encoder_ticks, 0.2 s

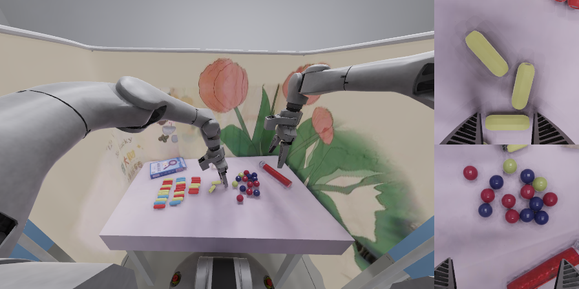R joints 45 -45 -118 -82 29 -31 78, 431 -245 205, 0 8 -100, 100 0 0, 119. L joints -31 8 129 -62 95 -42 32, 452 -1 23, 9 -22 -97, 93 36 0, 59. Base. Camera -122 25 579, 88 2 -48, 3 -100 1
2558,1542,701,1113,2378,1696,2938,119,1701,2135,3518,1342,3130,1565,2407,59,0,0,2048

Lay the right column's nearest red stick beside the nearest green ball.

2557,1542,701,1113,2378,1696,2938,119,1691,2136,3517,1333,3130,1556,2408,60,0,0,2048
